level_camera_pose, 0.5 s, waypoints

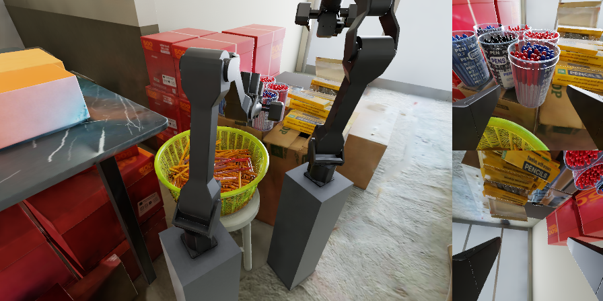R 324 132 865, 23 66 72, -95 1 30, 86. L 119 372 770, 36 37 86, 92 -1 -38, 86. Camera 499, 0 59 81, 100 0 0
R581533466523566572405501530086 L530593443536537586592499462086

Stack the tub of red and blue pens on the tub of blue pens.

L533614450537526589592499462086
